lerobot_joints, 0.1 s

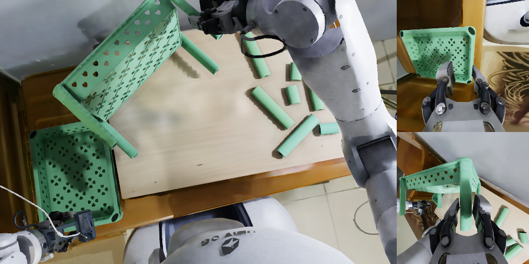R joints -49 -71 64 -96 -36 8 82, 526 -39 482, 43 61 -67, 56 -76 -34, 30. L joints 98 -8 -34 -106 89 -17 -2, 181 361 175, 17 -32 -93, -98 -1 -17, 39. Camera 201 27 1153, 15 -3 -99, -20 -98 0
{"right_j1.pos": -49.3, "right_j2.pos": -70.7, "right_j3.pos": 64.0, "right_j4.pos": -96.4, "right_j5.pos": -35.9, "right_j6.pos": 8.3, "right_j7.pos": 81.9, "right_grip.pos": 24, "left_j1.pos": 98.2, "left_j2.pos": -8.4, "left_j3.pos": -33.9, "left_j4.pos": -106.1, "left_j5.pos": 89.1, "left_j6.pos": -16.6, "left_j7.pos": -2.3, "left_grip.pos": 31}

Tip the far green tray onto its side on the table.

{"right_j1.pos": -41.2, "right_j2.pos": -70.6, "right_j3.pos": 59.0, "right_j4.pos": -84.6, "right_j5.pos": -25.5, "right_j6.pos": -4.0, "right_j7.pos": 81.3, "right_grip.pos": 0, "left_j1.pos": 94.5, "left_j2.pos": -2.8, "left_j3.pos": -37.3, "left_j4.pos": -100.7, "left_j5.pos": 87.1, "left_j6.pos": -25.1, "left_j7.pos": 22.8, "left_grip.pos": 31}
